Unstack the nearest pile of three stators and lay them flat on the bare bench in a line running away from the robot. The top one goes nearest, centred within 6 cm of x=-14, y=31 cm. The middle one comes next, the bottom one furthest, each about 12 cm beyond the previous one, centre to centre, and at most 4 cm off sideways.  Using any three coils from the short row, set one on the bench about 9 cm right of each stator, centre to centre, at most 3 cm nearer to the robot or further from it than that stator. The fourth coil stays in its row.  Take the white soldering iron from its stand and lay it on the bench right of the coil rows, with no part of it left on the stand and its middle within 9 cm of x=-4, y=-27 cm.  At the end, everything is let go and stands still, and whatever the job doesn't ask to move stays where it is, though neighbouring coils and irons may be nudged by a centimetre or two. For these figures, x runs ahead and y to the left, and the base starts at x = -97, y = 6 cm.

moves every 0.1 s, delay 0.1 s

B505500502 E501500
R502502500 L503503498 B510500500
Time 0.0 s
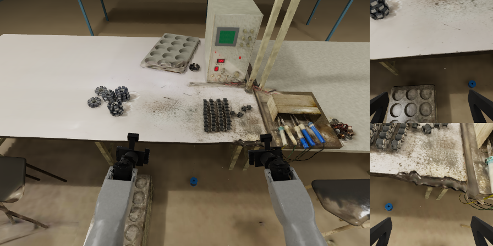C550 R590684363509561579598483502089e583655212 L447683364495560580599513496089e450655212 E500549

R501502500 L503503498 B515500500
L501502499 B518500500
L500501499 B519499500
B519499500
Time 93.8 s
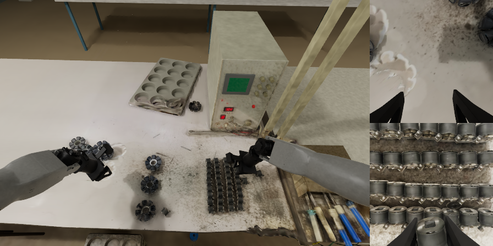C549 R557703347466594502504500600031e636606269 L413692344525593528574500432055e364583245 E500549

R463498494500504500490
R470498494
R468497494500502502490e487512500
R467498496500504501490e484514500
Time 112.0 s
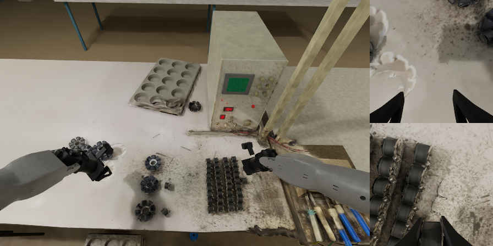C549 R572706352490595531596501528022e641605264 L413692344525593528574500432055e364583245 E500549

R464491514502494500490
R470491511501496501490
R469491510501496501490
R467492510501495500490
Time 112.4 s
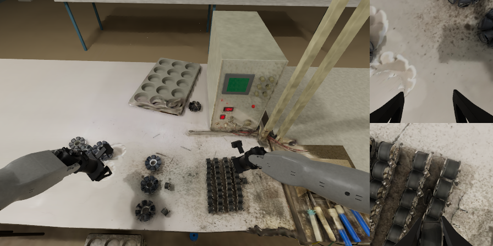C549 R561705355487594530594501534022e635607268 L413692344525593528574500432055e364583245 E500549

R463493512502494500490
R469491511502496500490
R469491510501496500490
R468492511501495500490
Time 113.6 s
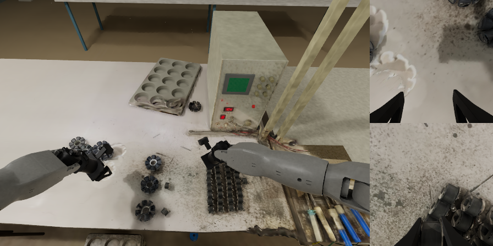C549 R525705360482594528585501553022e614611284 L413692344525593528574500432055e364583245 E500549

R462493510501494500490
R468489509501495501490
R468489511502495501490
R468491512502495500490
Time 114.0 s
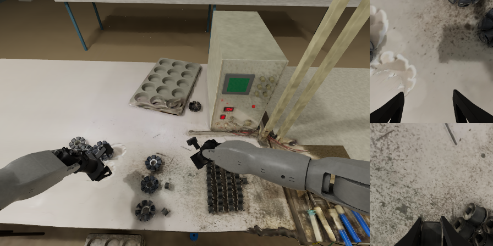C549 R513705361479594526581502559022e604612288 L413692344525593528574500432055e364583245 E500549

R464493512501495500490
R468490508501496501490
R467489509502495501490
R466492510501495500490
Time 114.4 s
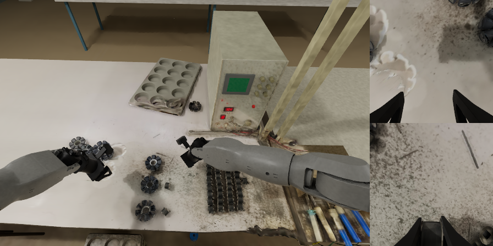C549 R501706362477594525576502565022e595612292 L413692344525593528574500432055e364583245 E500549

R464493512501495499490
R468489509501496501490
R467492509502495501490
R467499510501494501490
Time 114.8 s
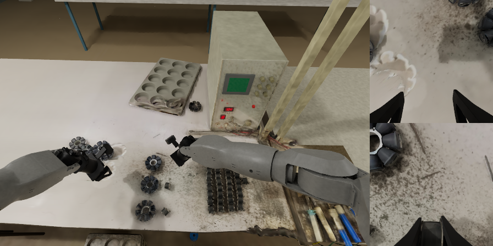C549 R489706364475594522571502570022e584612295 L413692344525593528574500432055e364583245 E500549

R468502512502494500490
R471505508502496501490e467507497
R481509507e474511492
R490515501
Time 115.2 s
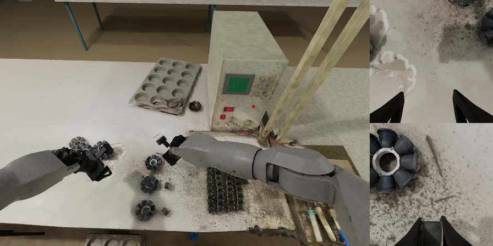C549 R480710368474594524567500574022e574613296 L413692344525593528574500432055e364583245 E500549

R498515500
R499508504
R497502507
R495499506e491504495
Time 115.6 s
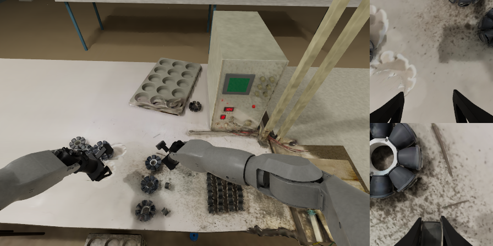C549 R481718366475594522567501574022e569617293 L413692344525593528574500432055e364583245 E500549

R495499505e492506494
R497503501
R499504501
R498502504
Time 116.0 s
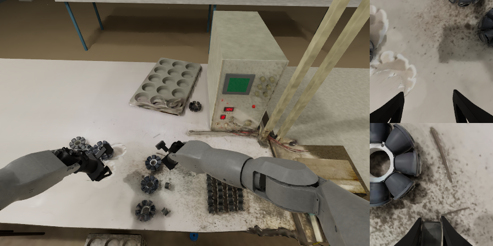C549 R480720366475594522567501574022e567619291 L413692344525593528574500432055e364583245 E500549

R499501503
hold
R500500500500500500490 B500500500
R500500500
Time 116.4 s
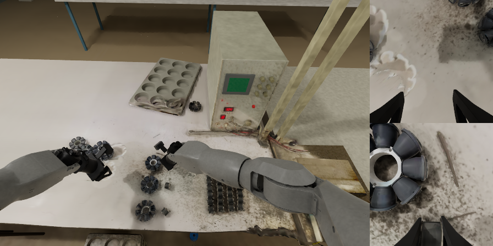C549 R478720366473594522567501574022e566619291 L413692344525593528574500432055e364583245 E500549

R499498499
R500498499
R500498500
R500498500
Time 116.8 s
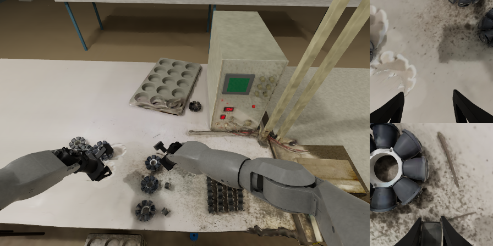C549 R478720366474594523567500574022e566619291 L413692344525593528574500432055e364583245 E500549

R500498500
R500498500499500501540
R501498500499500500540
R501498501500500500540
R500495504501500500520
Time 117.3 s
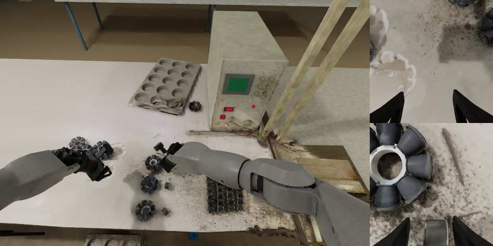C549 R477721364473594521567502574065e566619291 L413692344525593528574500432055e364583245 E500549

R500495504501500500505
R501496503
R500496503
R500496503
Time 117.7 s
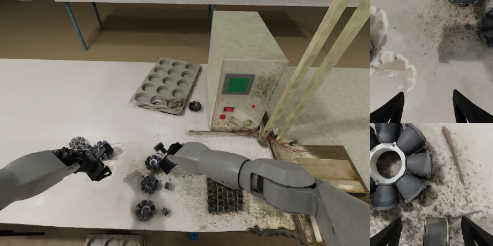C549 R478721365473594521567502574067e567619291 L413692344525593528574500432055e364583245 E500549

R504480498
R508464492
R519459489499501501473
R529462490500502500473
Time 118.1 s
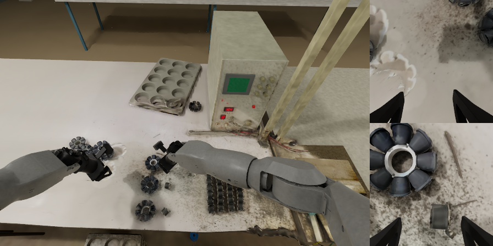C549 R481707361473594522567501574046e578618291 L413692344525593528574500432055e364583245 E500549

R537479486500504500485
R539493484500506500500
R538502479499506500500e540497490
R523505482498503500500e525491499
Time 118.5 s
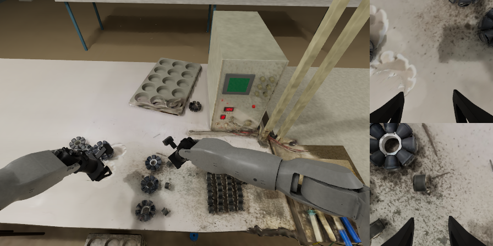C549 R494704357476594525573501569038e592617288 L413692344525593528574500432055e364583245 E500549

R522498488499503500500
R524489494502506501500
R531491487501506501500
R526503486499504499500e524492494
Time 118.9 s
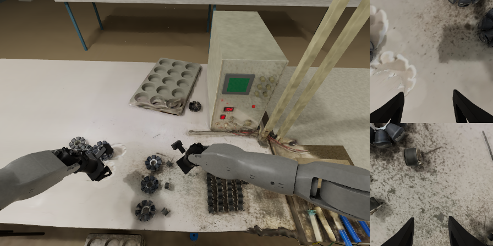C549 R502700353476593528576501565039e603616286 L413692344525593528574500432055e364583245 E500549

R527506484498504499500e523491494
R526496487500505500500
R529489488501506502500
R524497491500504500500
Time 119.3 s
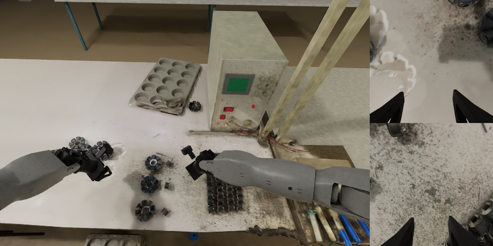C549 R512701347478593528580501559038e613614281 L413692344525593528574500432055e364583245 E500549

R527502486499504499500
R527500483500505500500
R530498479500505501500
R525500488500504500500e521491490
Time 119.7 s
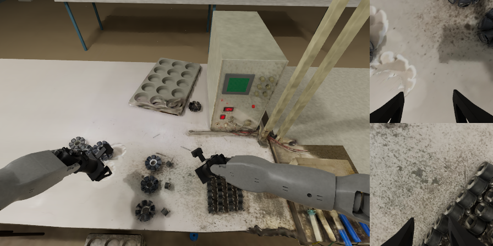C549 R523701341480594529584501555039e622613276 L413692344525593528574500432055e364583245 E500549

R526499490499505500500e520490490
R527494489500505500500
R531493485501506501500
R525499488500504500500
